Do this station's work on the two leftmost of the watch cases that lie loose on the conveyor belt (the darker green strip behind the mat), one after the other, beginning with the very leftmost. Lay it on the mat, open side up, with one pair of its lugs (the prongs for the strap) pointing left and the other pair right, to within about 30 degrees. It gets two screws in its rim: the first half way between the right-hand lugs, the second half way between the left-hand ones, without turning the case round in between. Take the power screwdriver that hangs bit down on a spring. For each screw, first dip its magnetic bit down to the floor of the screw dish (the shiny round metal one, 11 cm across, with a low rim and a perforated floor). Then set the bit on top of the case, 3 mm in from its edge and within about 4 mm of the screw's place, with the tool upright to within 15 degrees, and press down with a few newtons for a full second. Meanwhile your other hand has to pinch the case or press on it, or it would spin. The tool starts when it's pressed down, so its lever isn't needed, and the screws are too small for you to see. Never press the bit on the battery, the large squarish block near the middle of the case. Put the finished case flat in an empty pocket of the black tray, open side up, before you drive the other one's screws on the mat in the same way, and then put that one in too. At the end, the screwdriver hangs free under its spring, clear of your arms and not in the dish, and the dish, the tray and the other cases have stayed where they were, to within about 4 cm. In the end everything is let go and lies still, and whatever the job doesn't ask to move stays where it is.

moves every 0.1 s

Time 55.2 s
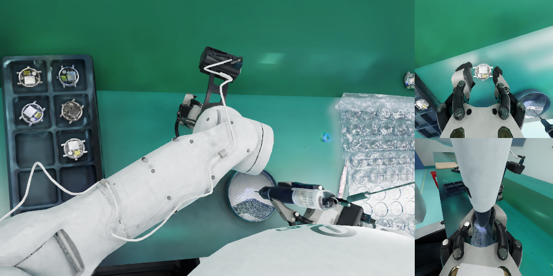C569 R595687264411503545544494589029e671622191 L564710307506592539598503480042e497645236

L487497486501490499490e503509468
L488498483499488497490
L480494483501483498490
L486496487501489499490e504505472
L490497489500492499490e510504469
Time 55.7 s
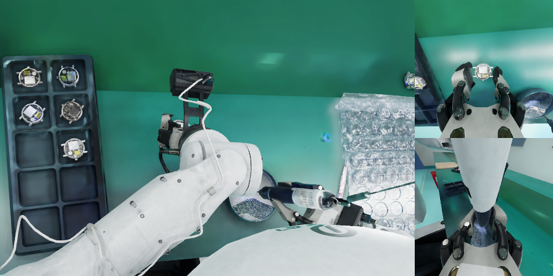C569 R595687264411503545544494589029e671622191 L555711298497592540600502501042e497649221

L486499485500487498490
L487505488500489499490
L492509494501494499490
L496509500501497499490e519499477
L499508502e520499481
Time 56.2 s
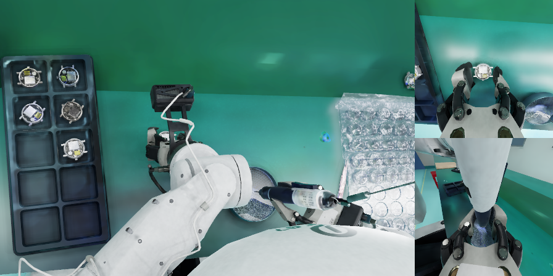C569 R595687264411503545544494589029e671622191 L550715293493592539599502512042e501649210

L502506500
L500503503
L501499504
L500499503
L500499503501499500521
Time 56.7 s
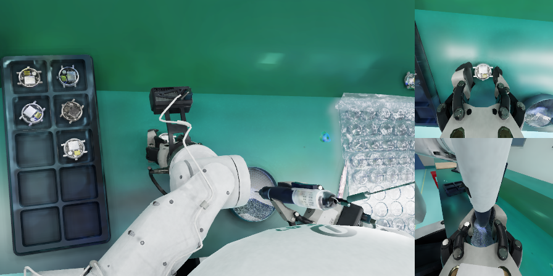C569 R595687264411503545544494589029e671622191 L550717293494592539599501513043e503649209

L500499502501499500521
L500499502500500500517
L499499502
L499499502
L499499502
L499499502
L499499502
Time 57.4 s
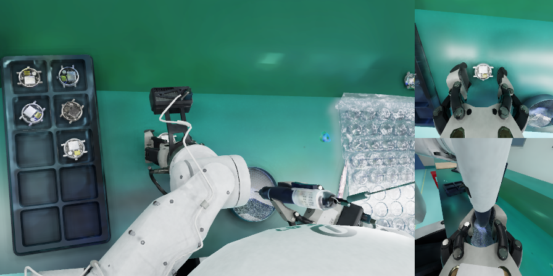C569 R595687264411503545544494589029e671622191 L550717293493592539599501514061e504649209

hold
L501497501500502500500
L501496501500505500500
L502496501501511499500e499499491
L502496501501514499500e497499490
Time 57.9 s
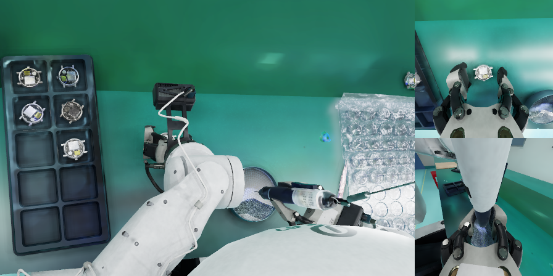C569 R595687264411503545544494589029e671622191 L551716294498592540600501502061e501649208

L501499498500514500500
L501499500500516500500
L501498501500517500500
L501497502501516500500
L502497501501516500500
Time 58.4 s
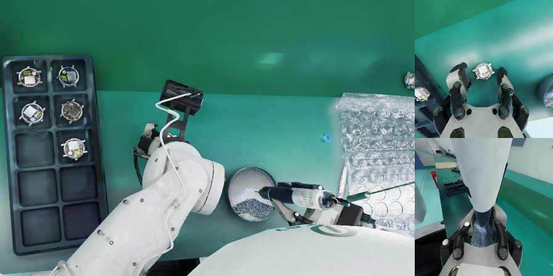C569 R595687264411503545544494589029e671622191 L551716294509592538597501476061e495649208

L502498501501516500500
L501497502501516500500
L501497502501517500500
L502497502503517499500
L502497502505517498500
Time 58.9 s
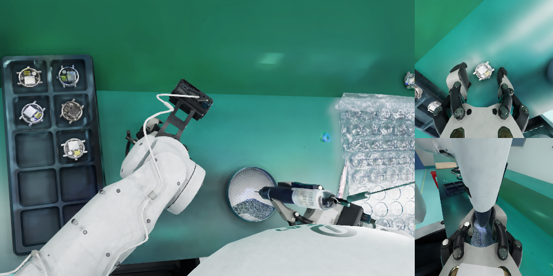C569 R595687264411503545544494589029e671622191 L552716294522591535583501445061e485648212

L502498500507517497500
L502497500509517496500
L502498498509517495500
L502498498509517495500
L501498498508517495500
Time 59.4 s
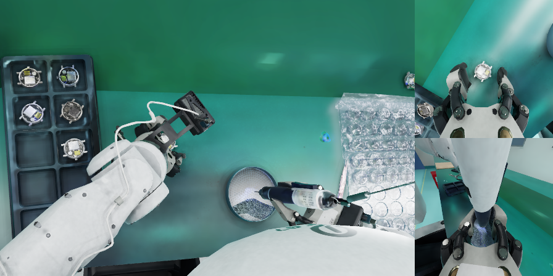C569 R595687264411503545544494589029e671622191 L554715294541582539562506422062e473644212

L501498499507517494500
L500499499507517494500
L500500499507517494500
L500500499507518493500
L500500499506518493500
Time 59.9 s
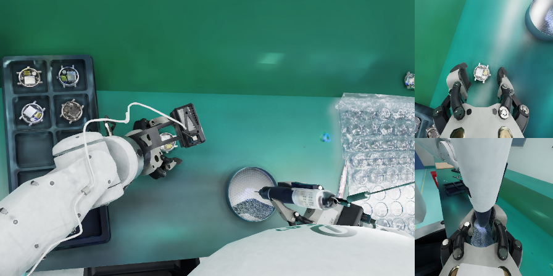C569 R595687264411503545544494589029e671623191 L555714293564570532535510407062e464640217

L499500500505517493500e494495513
L500500500505517492500e497496516
R500503500 L499500501505516492500
R500506500 L499501501504517492500
R500510500 L500501500503515493500
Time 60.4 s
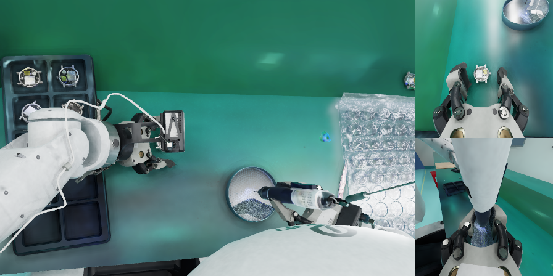C569 R595689264411503545544494589029e671624191 L555713292581557515507515401062e462638227

R500510500 L500501501502512495500
R500509500 L502500500501510495500
R500506500 L501500501501507497500
R501506500 L501501500501507496500
R500507500 L502500498501510494500
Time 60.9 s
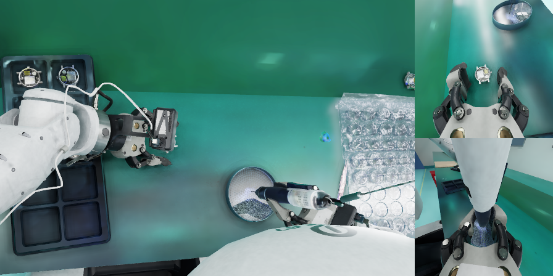C569 R595692264411503545545494589029e669626192 L556712292588548502493517402062e465636236

R500507499 L501501499501509496500
R500505499 L501500501501505497500
R500504499 L502500500500503497500
R500503499 L502501499
R500503499 L502500499
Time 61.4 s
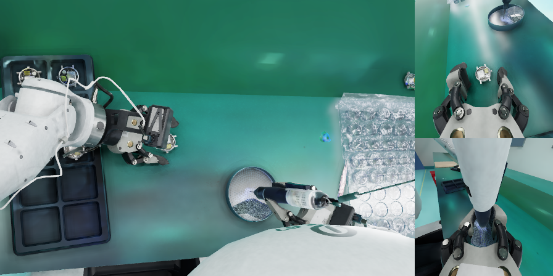C569 R595693264411502545545494589029e669627192 L555713292590544496487518402062e468636241

R500503499 L502499498
R500503499 L502499498
R500503499 L501501499
R500503499
R500503499
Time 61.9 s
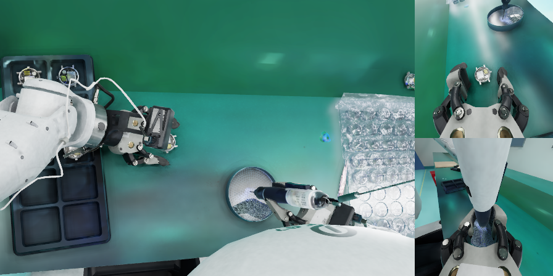C569 R595693264411502545545494589029e669627192 L556713292590544496487518403062e468636241

R501503499
R501503499
R501503499
R501503499
R501503499
R501503499
R501503499 L500500499
R501503499 L501501499
R501503499 L501501499
R501503499
R501503499 L500501499500500500460
R501503499 L500501499500500500460
R501503499 L499501499500500501460
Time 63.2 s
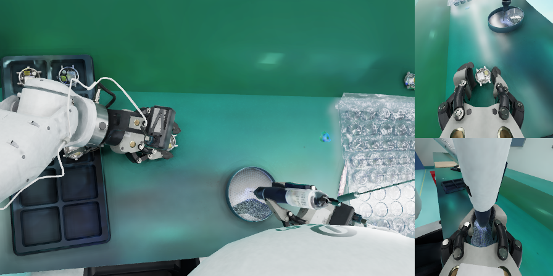C569 R595693264411502545545494589029e669627193 L557712292590543496487519403036e468636241

R501503499 L499502498500500501465
R501503499 L499502498500500500465
R501503499 L499502498500500500465
R501503499 L499502499
R501503499 L499502499
R501503499 L499502499502500500490
